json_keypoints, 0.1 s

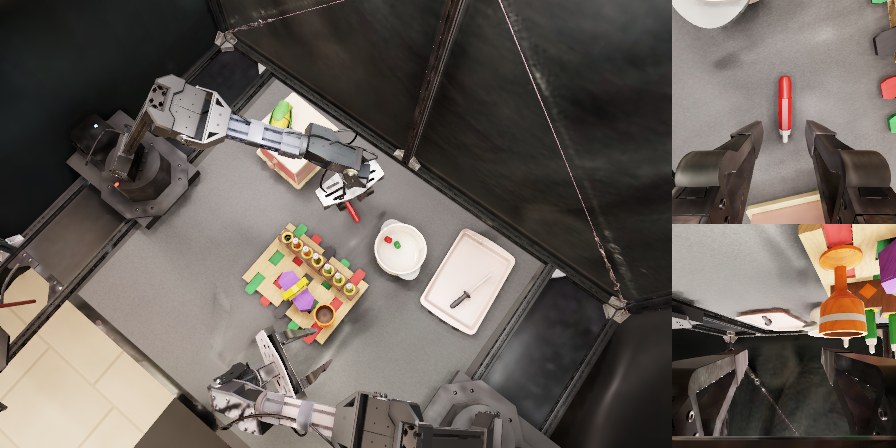R -55 -118 121, 78 -37 -51, 41 91 -2, 59. L 246 31 58, 1 -1 -100, -92 38 -1, 35. Camera -63 -174 1107, 22 18 -96, 61 -79 -1
{"right": {"points": [-148.9, -74.4, 181.7, -71.5, -154.1, 121.8, -39.0, -82.6, 120.0]}, "left": {"points": [244.8, 32.0, 177.9, 220.6, 41.7, 57.6, 271.4, 20.6, 58.2]}}

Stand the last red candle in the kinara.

{"right": {"points": [-148.9, -74.5, 181.7, -71.8, -155.1, 121.9, -38.5, -81.9, 120.2]}, "left": {"points": [244.4, 34.1, 155.4, 219.7, 44.3, 35.1, 271.6, 22.2, 35.7]}}
